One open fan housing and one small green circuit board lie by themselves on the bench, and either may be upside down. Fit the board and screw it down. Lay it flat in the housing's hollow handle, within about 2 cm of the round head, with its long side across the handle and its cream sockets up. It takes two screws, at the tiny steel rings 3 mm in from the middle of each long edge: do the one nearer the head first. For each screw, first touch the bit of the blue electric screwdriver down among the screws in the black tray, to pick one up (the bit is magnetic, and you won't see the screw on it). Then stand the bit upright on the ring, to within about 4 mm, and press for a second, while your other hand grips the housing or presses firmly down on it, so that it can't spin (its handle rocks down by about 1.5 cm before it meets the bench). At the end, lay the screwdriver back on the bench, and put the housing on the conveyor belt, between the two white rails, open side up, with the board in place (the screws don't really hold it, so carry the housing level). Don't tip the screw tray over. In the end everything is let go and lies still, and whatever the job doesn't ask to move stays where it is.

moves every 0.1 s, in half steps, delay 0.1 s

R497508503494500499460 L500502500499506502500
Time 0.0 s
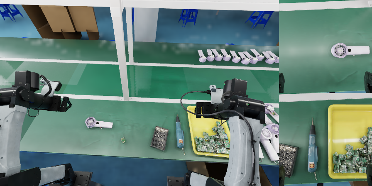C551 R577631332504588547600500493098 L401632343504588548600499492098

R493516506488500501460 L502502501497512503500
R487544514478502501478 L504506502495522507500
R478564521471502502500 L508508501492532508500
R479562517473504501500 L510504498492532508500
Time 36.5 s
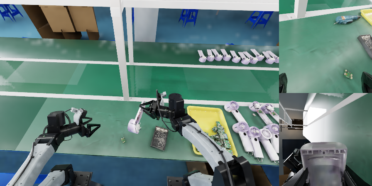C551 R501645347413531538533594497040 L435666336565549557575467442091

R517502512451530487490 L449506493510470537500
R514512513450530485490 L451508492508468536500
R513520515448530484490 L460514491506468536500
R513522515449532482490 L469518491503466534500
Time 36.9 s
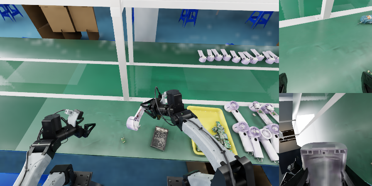C551 R503648349421547538539588473040 L427664336544554572589486456091

R514524513452534481490 L475522491501470529500
R515524511454534480490 L476522494499474523500
R515526511455534478490 L476520496497480516500
R516526514456534476490 L483518495496490509500
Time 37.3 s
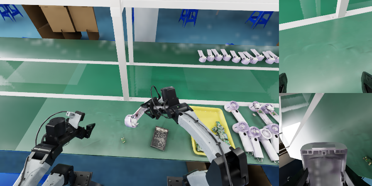C551 R503655351431564535544574450040 L425664336528556578595498468091

R517530512457534474490 L492516492496496505500
R516532509459536473490 L500514489
R516536507460536472490 L505514489497506503500
R517536505461536470490 L507514490497508503500
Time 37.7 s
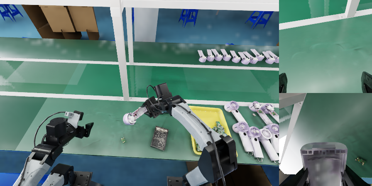C551 R503662353445579528546556431040 L423665336523556579596499473091

R518538508462536466490 L507514488497508503500
R519540506465536465490 L507514488497508503500
R519544502466536463490 L507512488497508503500
R522546499467536461490 L509514489497508503500
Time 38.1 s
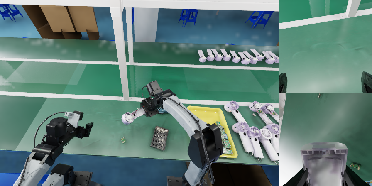C551 R503671355462591518545536418040 L422665336523556579596499473091

R523546497468536458490 L509512489497510503500
R525546498471536457490 L509512489497510503500
R525546493474534456490 L509512489496510500500
R527546492474532454490 L509512489497510501500
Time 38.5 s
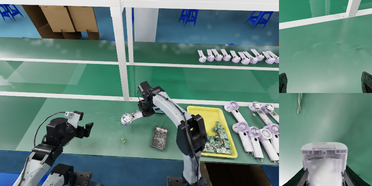C551 R503681357481598508540515410040 L423665336523556579596499473091

R528542490480528461490 L509512489497510501500
R529536489485524469490 L512512488497510503500
R528524486489520475490 L511512490497510503500
R523514493495516482490 L511510490497510501500
